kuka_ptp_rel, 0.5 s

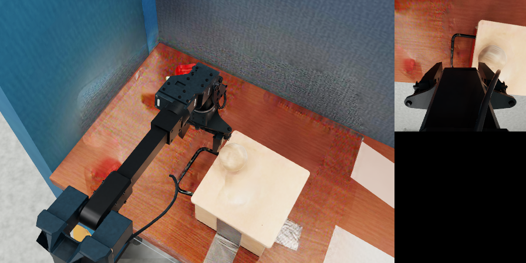R joints 7 10 -2 2 83 -3, 333 41 166, 0 0 -100, 18 -98 0, 56. Camera 4 -193 879, 40 30 -87, 59 -81 0

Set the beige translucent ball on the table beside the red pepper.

PTP_REL {A1 -6.29, A2 1.72, A3 -6.80, A4 -0.28, A5 5.12, A6 -11.41}
GRIP(55.6)
